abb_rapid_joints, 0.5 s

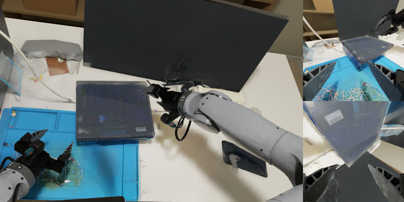R joints 14 -20 -41 -101 -33 -11 6, 503 -224 135, 62 47 -63, 15 71 68, 76. L joints 118 -59 -74 -131 -18 27 0, 369 67 108, 80 -46 -39, -50 -87 0, 83. Camera 1 -6 893, 52 -23 -82, -12 -97 20
T_ROB_R: MoveAbsJ [13.7,-19.7,-41.2,-101.4,-32.7,-11.2,5.7], vmax, fine, tool0;
T_ROB_R: g_MoveTo 75.7;
T_ROB_L: MoveAbsJ [117.6,-59.5,-74.4,-130.7,-18.2,27.2,0.5], vmax, fine, tool0;
T_ROB_L: g_MoveTo 82.6;

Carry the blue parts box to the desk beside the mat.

T_ROB_R: MoveAbsJ [12.3,-27.9,-40.6,-90.7,-35.9,-16.8,0.7], vmax, fine, tool0;
T_ROB_R: g_MoveTo 77.0;
T_ROB_L: MoveAbsJ [110.4,-59.9,-69.3,-127.9,-17.7,31.1,-2.5], vmax, fine, tool0;
